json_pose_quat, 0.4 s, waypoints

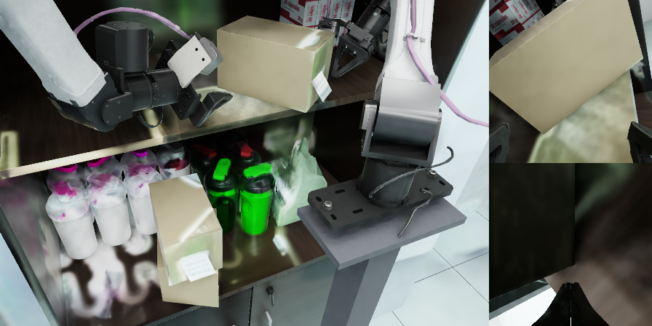R 349 -474 477, -7 62 -79, 54 -64 -55, 0. L 328 -185 516, 35 -92 -18, -84 -23 -49, 85. Camera -287 29 830, 72 -33 -61, -40 -92 3
{"right": {"position": [0.349, -0.474, 0.477], "rotation": [0.322, -0.904, -0.274, -0.061], "gripper": 0.000}, "left": {"position": [0.328, -0.185, 0.516], "rotation": [0.214, 0.499, -0.583, 0.605], "gripper": 0.085}}

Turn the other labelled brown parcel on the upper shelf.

{"right": {"position": [0.372, -0.439, 0.485], "rotation": [0.393, -0.876, -0.235, -0.154]}, "left": {"rotation": [0.214, 0.497, -0.584, 0.605], "gripper": 0.084}}
